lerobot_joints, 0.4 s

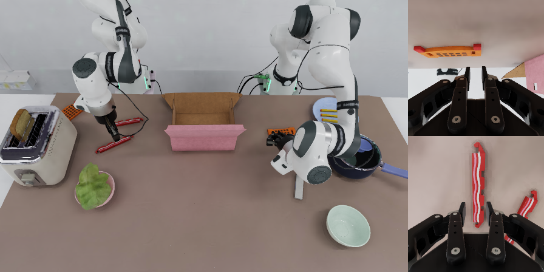R joints -18 -8 20 -143 4 135 60, 454 -376 57, 1 0 -100, -85 -52 -1, 36. L joints -11 35 -2 -89 -12 70 -13, 436 274 56, -82 -8 -56, 8 -100 3, 22. Camera 1052 -32 900, -58 1 -81, 0 100 2
{"right_j1.pos": -17.6, "right_j2.pos": -8.0, "right_j3.pos": 19.9, "right_j4.pos": -143.3, "right_j5.pos": 3.7, "right_j6.pos": 135.4, "right_j7.pos": 59.8, "right_grip.pos": 41, "left_j1.pos": -11.3, "left_j2.pos": 35.5, "left_j3.pos": -1.9, "left_j4.pos": -88.6, "left_j5.pos": -12.5, "left_j6.pos": 69.6, "left_j7.pos": -12.7, "left_grip.pos": 25}

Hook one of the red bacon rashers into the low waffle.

{"right_j1.pos": -17.5, "right_j2.pos": -8.3, "right_j3.pos": 19.9, "right_j4.pos": -143.8, "right_j5.pos": 3.8, "right_j6.pos": 135.5, "right_j7.pos": 59.7, "right_grip.pos": 41, "left_j1.pos": -11.1, "left_j2.pos": 38.9, "left_j3.pos": -1.8, "left_j4.pos": -85.6, "left_j5.pos": -14.3, "left_j6.pos": 67.5, "left_j7.pos": -15.4, "left_grip.pos": 24}
